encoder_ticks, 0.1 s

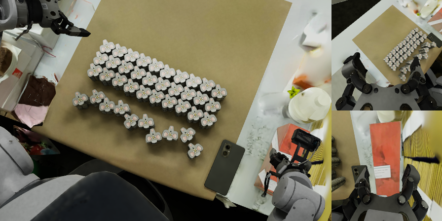R joints -57 -58 64 -94 -54 7 73, 515 -227 118, 48 15 -87, 32 -95 1, 96. L joints 102 -53 -144 -119 11 -31 -80, 355 446 339, 74 -32 -59, -37 -93 3, 121. Camera 228 8 1152, 12 12 -99, 71 -70 0
1405,1386,2779,973,1431,2124,2883,96,3203,1442,414,690,2172,1698,1134,121

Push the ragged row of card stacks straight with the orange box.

1416,1367,2765,1016,1421,2115,2860,91,3203,1442,414,690,2172,1698,1134,121
